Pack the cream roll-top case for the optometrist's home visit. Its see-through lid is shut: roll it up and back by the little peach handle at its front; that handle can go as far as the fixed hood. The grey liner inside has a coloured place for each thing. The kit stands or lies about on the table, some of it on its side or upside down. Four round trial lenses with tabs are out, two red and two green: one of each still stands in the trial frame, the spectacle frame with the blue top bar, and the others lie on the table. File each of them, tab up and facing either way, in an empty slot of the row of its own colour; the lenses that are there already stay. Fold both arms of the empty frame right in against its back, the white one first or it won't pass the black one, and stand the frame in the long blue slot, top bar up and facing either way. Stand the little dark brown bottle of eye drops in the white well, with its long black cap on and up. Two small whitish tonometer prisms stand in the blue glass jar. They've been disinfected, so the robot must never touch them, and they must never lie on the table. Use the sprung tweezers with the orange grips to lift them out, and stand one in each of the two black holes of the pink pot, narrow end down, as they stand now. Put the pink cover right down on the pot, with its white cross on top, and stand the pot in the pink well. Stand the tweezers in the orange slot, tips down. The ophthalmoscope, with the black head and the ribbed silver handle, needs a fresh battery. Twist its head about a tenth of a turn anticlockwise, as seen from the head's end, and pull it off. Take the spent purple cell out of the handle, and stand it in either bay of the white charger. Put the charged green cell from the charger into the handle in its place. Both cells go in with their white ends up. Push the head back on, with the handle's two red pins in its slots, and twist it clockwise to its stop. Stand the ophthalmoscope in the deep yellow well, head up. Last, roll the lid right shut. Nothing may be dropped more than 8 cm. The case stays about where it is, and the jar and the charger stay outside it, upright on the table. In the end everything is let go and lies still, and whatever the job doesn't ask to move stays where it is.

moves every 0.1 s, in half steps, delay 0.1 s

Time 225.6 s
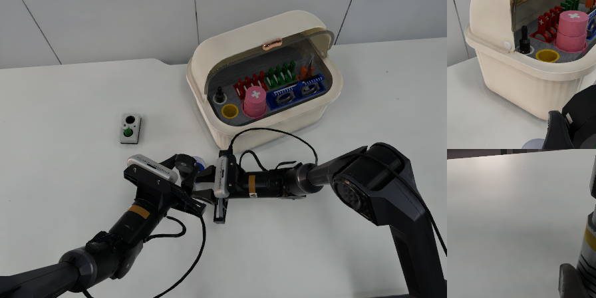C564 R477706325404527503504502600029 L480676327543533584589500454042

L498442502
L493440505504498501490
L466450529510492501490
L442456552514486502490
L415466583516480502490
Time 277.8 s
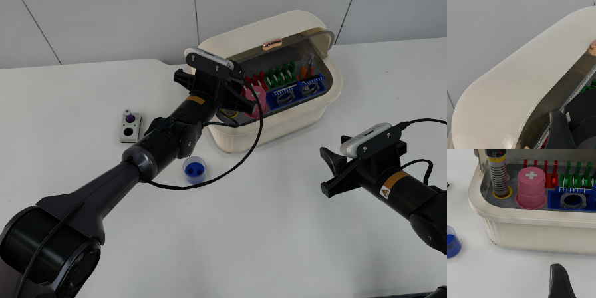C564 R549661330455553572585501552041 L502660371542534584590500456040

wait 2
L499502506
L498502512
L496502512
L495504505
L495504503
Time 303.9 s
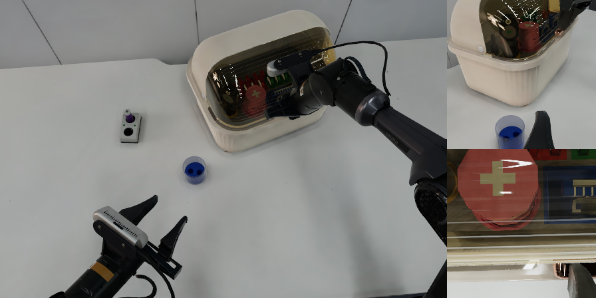C564 R535686365484593533591501542017 L475666300554527580583501444058

R500506502
R500506502
R506502483
R511498465
R519492452498500500523
R526484447496500497523
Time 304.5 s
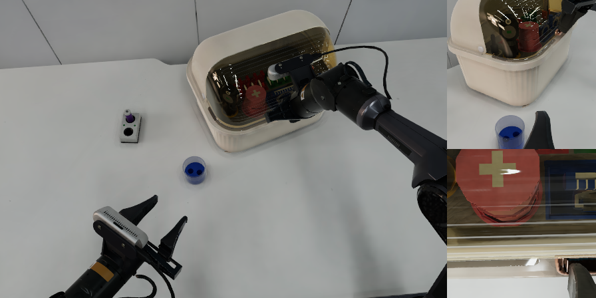C564 R535687363483593533591501541022 L475666300554527580583501444058

R521474452498500498512
R516468462
R512474473
R512478475500498498521
R513480478500498498521
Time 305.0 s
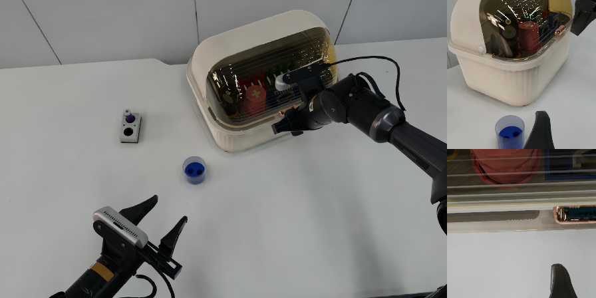C564 R538685356483593532591502541045 L475666300554527580583501444058

R514478476500498498510
R512478475
R512478475
R511480477
R511482481
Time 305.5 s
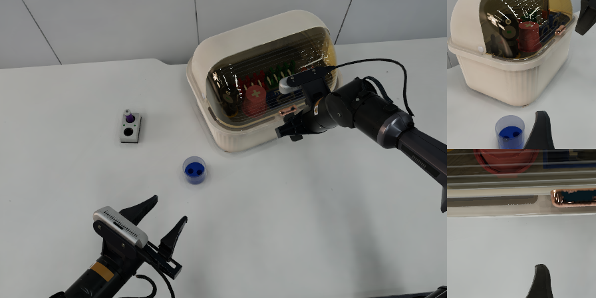C564 R540684354483593533591502541060 L475666300554527580583501444058

R508486485
R508488487
R508488487
R506488487
R506488487
R508492489
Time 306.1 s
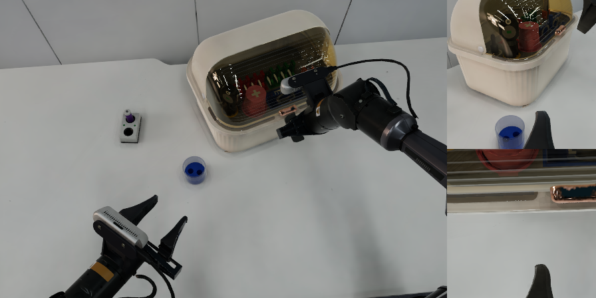C564 R540682353483593533591502541060 L475666300554527580583501444058

R507496493
R505500495
hold
hold
hold
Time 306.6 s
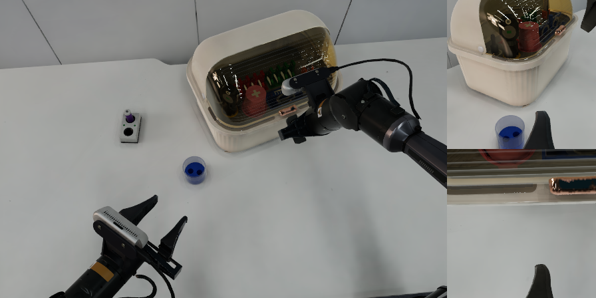C564 R541681351484593532591501542060 L475666300554527580583501444058

hold
hold
hold
hold
hold
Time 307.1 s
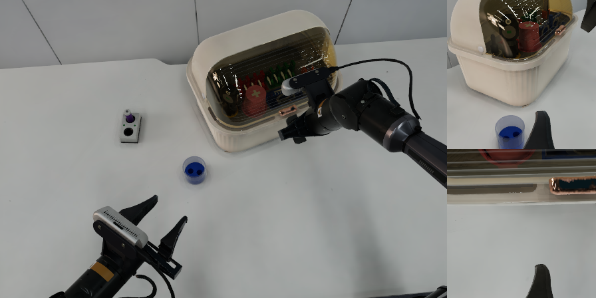C564 R541681351484593532591501542060 L475666300554527580583501444058

hold
hold
hold
hold
hold
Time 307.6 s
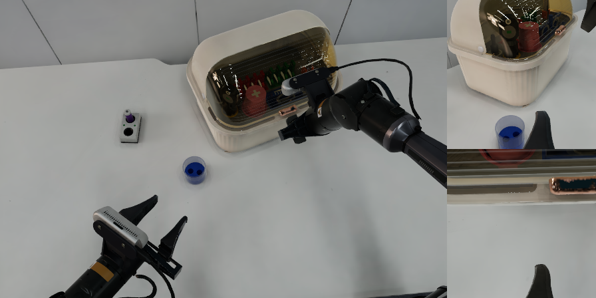C564 R541681351484593532591501542060 L475666300554527580583501444058

hold
hold
hold
hold
hold
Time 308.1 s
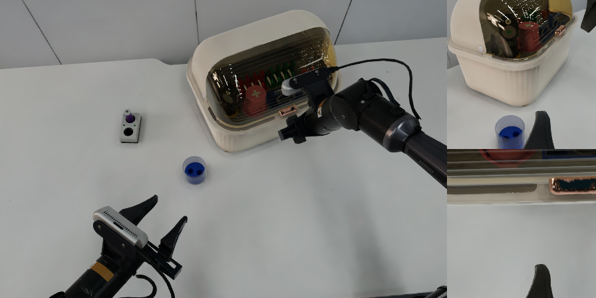C564 R541681351484593532591501542060 L475666300554527580583501444058

done
